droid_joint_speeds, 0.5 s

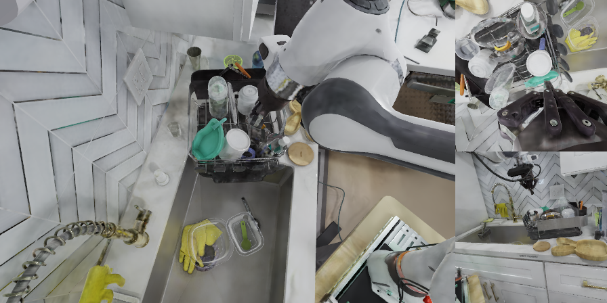R joints 1 -7 12 -106 6 120 -17, 595 159 287, 29 14 -95, -47 88 -2, 0. Camera 379 423 765, 35 -29 -89, -65 -76 0

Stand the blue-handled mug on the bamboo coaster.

[0.00, 0.04, 0.00, -0.02, 0.02, 0.04, 0.02, 0.54]
